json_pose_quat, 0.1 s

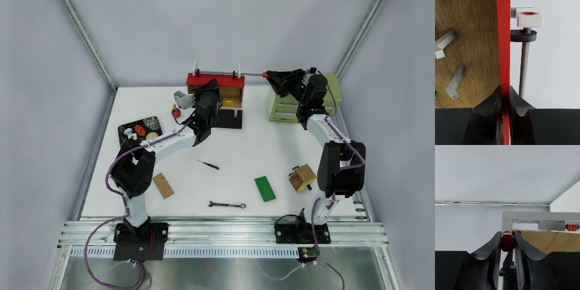R 509 -185 324, 85 53 2, 2 0 -100, 18. L 494 36 303, 99 16 -2, 2 0 100, 8. Camera -174 2 951, 51 1 -86, 1 -100 -1
{"right": {"position": [0.509, -0.185, 0.324], "rotation": [0.624, -0.614, 0.334, -0.348], "gripper": 0.018}, "left": {"position": [0.494, 0.036, 0.303], "rotation": [0.450, 0.464, 0.544, 0.535], "gripper": 0.008}}

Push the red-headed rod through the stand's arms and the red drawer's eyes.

{"right": {"position": [0.508, -0.191, 0.324], "rotation": [0.627, -0.616, 0.331, -0.345], "gripper": 0.000}, "left": {"position": [0.494, 0.035, 0.303], "rotation": [0.452, 0.467, 0.542, 0.533], "gripper": 0.000}}
